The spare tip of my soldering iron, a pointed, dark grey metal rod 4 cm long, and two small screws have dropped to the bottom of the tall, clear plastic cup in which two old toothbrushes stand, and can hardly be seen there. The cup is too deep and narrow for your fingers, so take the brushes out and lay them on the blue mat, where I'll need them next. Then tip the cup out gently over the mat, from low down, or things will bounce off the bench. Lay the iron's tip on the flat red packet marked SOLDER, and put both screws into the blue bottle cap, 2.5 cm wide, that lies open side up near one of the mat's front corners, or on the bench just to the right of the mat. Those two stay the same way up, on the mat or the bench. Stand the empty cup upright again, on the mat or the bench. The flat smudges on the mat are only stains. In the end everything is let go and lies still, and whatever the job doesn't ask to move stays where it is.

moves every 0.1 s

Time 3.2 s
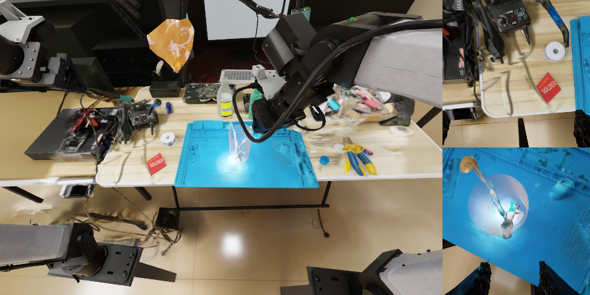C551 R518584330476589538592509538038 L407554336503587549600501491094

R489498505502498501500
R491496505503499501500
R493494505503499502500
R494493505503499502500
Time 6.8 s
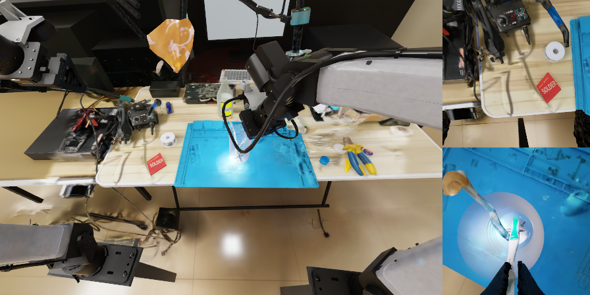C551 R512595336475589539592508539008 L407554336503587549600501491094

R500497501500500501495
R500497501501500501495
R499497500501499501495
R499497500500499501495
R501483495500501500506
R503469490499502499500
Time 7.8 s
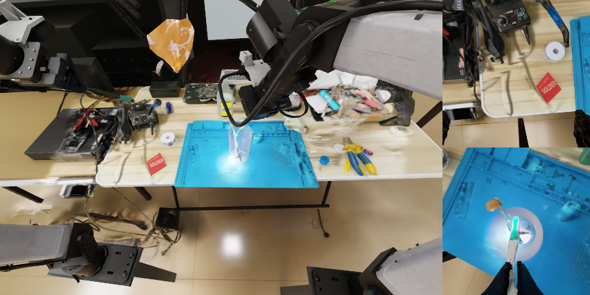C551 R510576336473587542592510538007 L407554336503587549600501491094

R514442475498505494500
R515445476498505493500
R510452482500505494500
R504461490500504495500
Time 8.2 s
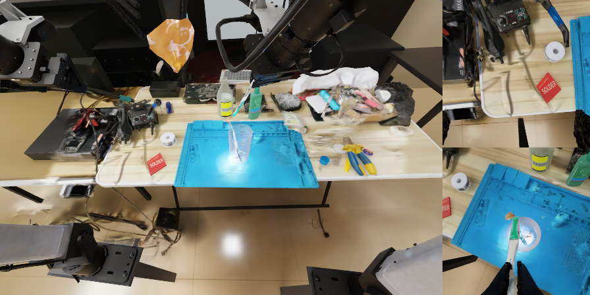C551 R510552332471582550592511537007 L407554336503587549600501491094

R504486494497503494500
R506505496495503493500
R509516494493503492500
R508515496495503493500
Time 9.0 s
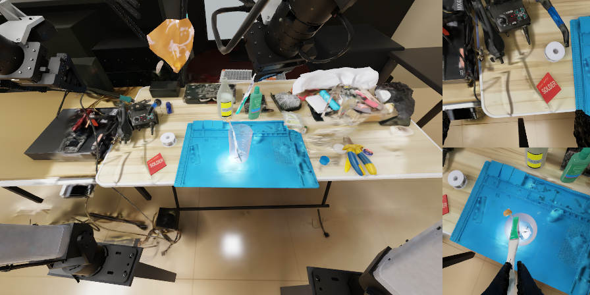C551 R511550331476585548594507534007 L407554336503587549600501491094

R502502499
hold
hold
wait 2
R508497505507505501500
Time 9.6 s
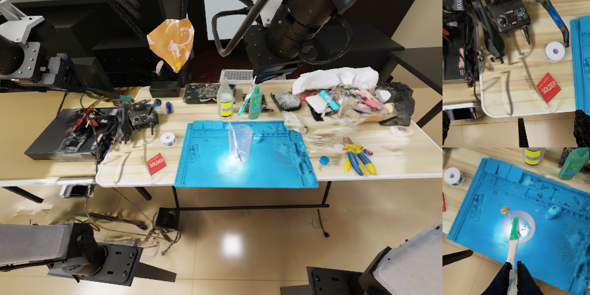C551 R512551331477585547594506534007 L407554336503587549600501491094

R517495510513511501500
R526494512520515503500
R529482516527517506500
R527485516529517508500
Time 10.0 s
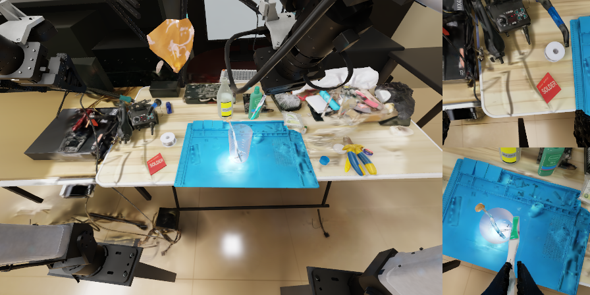C551 R520557330487582556597500523007 L407554336503587549600501491094

R523492519529516509500
R517508519524514508500
R512516519522512507500
R506508519519510507500
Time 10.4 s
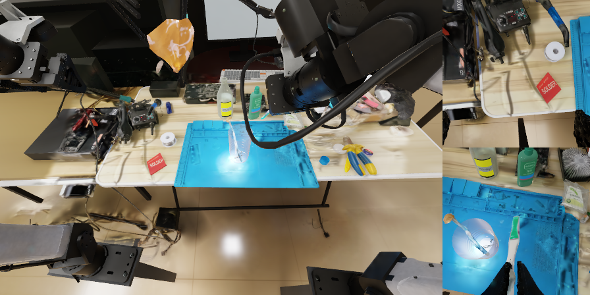C551 R526566331493574567599498512007 L407554336503587549600501491094

R506507516519509507500
R505507515520508508500
R505507510518507508500
R505510510518507507500
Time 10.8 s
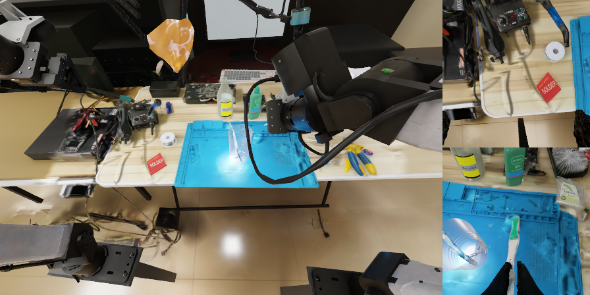C551 R529578332499568573600497505007 L407554336503587549600501491094

R504510512519507508500
R504507510517507507500
R503509509516506507500
R501510509515505507500
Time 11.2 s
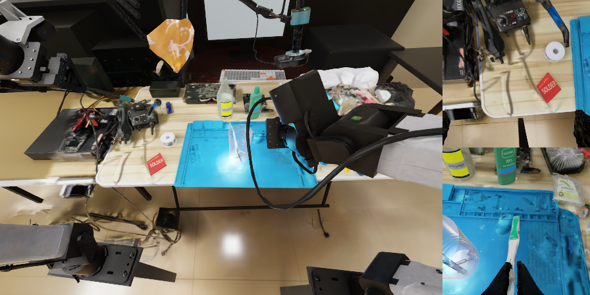C551 R531588333502563578600497500007 L407554336503587549600501491094

R502511508513504507500
R501515507512504506500
R500518508511503506500
R499515507509503505500
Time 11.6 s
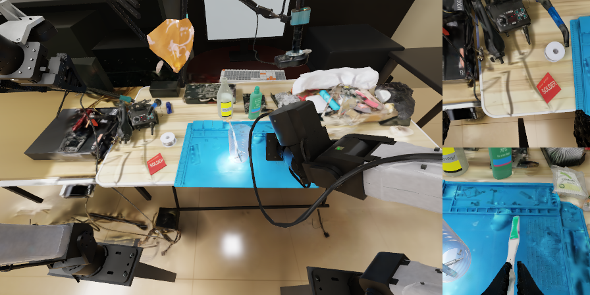C551 R532599332503559580600498497007 L407554336503587549600501491094

R499519500507503504500
R498520494508503505500
R499516493507502505500
R499519492507502505500
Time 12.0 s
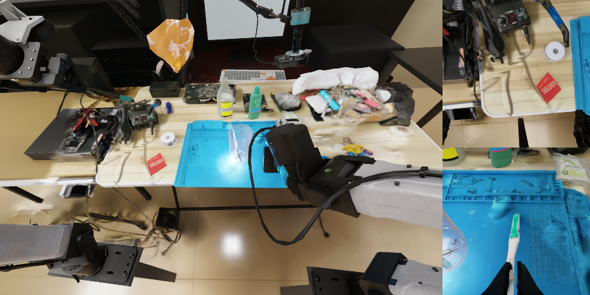C551 R532606330503557582600500496007 L407554336503587549600501491094

R498526489506501505500
R497535486504501504500
R498537487502500503500
R499529492501500503500
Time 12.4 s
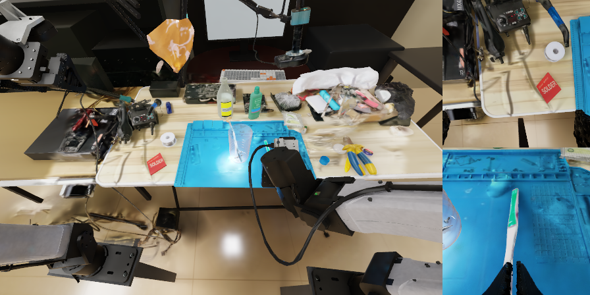C551 R531616325503556583600500496006 L407554336503587549600501491094

R499519496502500503500
R500512497503501503500
R502512497502500502500
R503511496
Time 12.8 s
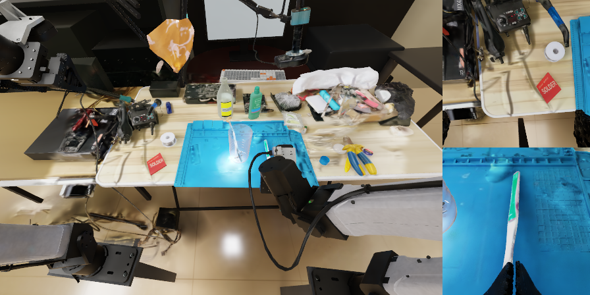C551 R531622324503556583600500497005 L407554336503587549600501491094

R504510496501500500500
R504510496
R504510495500500500500
R505511495499501499506
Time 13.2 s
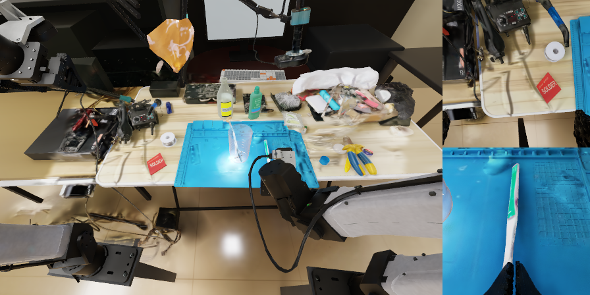C551 R531624323503556582600500497005 L407554336503587549600501491094

R504511494
R504509495
R505507495
R505505496500500500520
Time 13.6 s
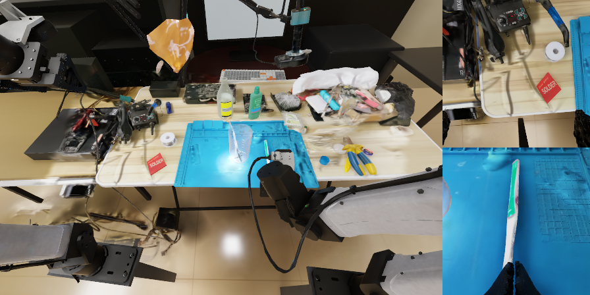C551 R531626323503557582600500496008 L407554336503587549600501491094

R505505496500500500520
R505505496500500500512
R504503497
R502501499
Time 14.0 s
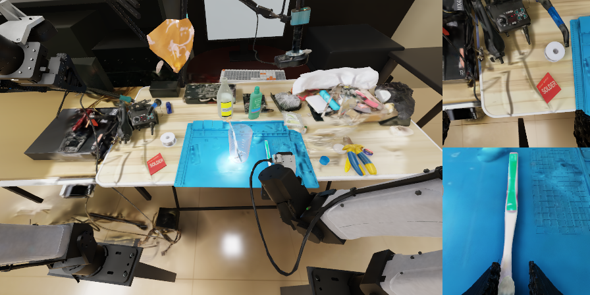C551 R532627322504558582600498496024 L407554336503587549600501491094

hold
R499498502
hold
hold
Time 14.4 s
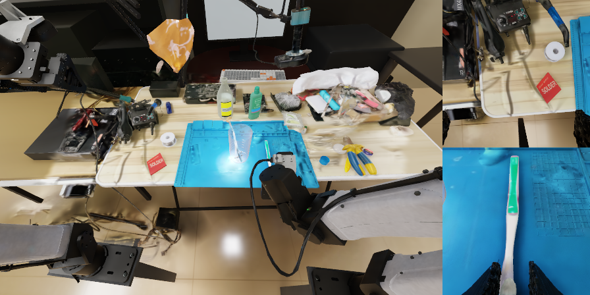C551 R532627322503556582600500496024 L407554336503587549600501491094

hold
R503495494498500498500
R505489489497501497500
R504476485498498495500
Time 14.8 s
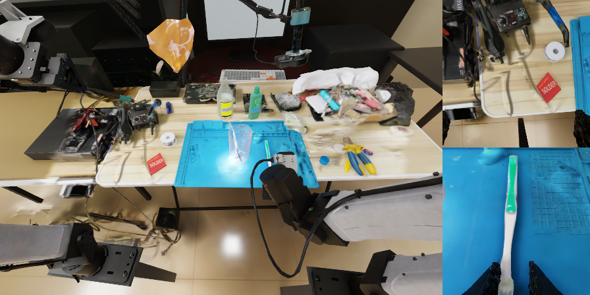C551 R532625321503557582600499497024 L407554336503587549600501491094

R500465483501496494500
R493459484505491494514
R488457486508486493514
R480456493511483493507
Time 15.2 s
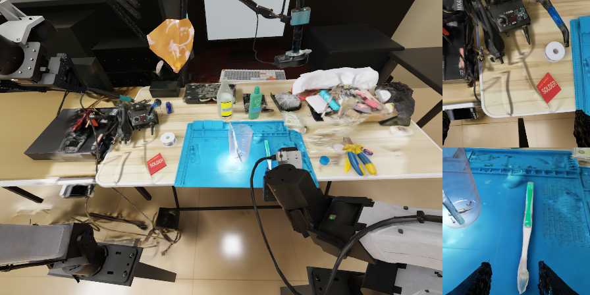C551 R529614317495552585600501505037 L407554336503587549600501491094

R474456499513481494500
R466458509513480493500
R455452519515478496500
R449449527515479499500
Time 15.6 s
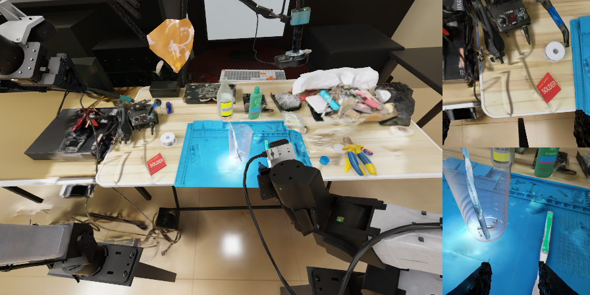C551 R520604318482543589597491524037 L407554336503587549600501491094

R450453531513482501500
R458460529511485501500
R469467522509489501500
R474470519508491502500
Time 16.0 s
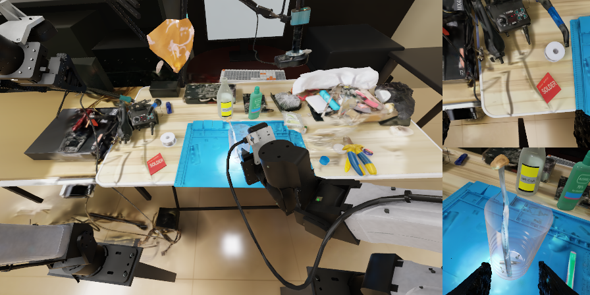C551 R510598326472537589593487534037 L407554336503587549600501491094

R477473518507493502500
R479475519506494503500
R481475518506495503500
R484476516506495503500
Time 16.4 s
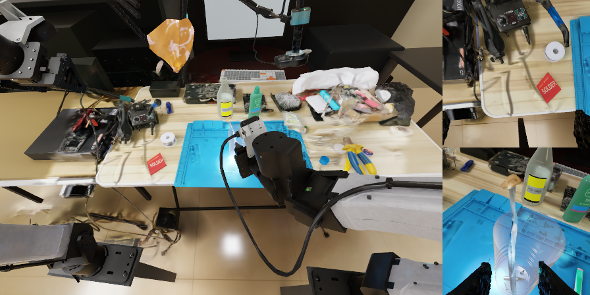C551 R506596330470536589592486537037 L407554336503587549600501491094

R485476514505495503500
R486477513505496503500
R485477513505496503500
R486479513505496503500
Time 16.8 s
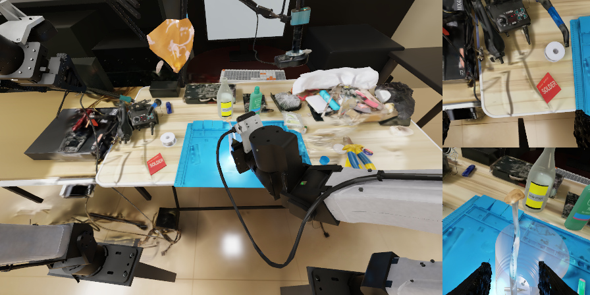C551 R505594332469534589591485538037 L407554336503587549600501491094

R488480511504496503500
R490480509504497503500
R490480507504497503500
R491481507504497503500
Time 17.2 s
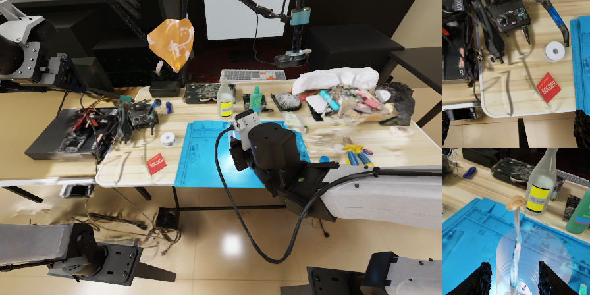C551 R504594333469534589591485538037 L407554336503587549600501491094

R491482506504497503500
R491482506504497503500
R493484505503498503500
R496490503502499502500
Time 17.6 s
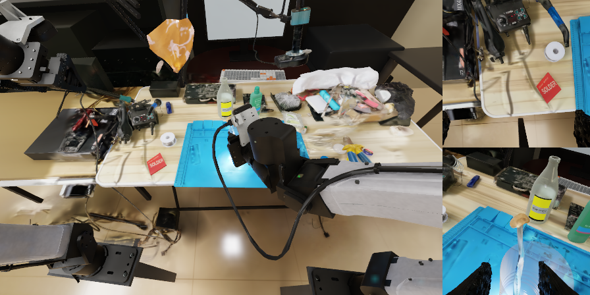C551 R502590335466531589591486540037 L407554336503587549600501491094

R499496501
hold
hold
hold
R497504514
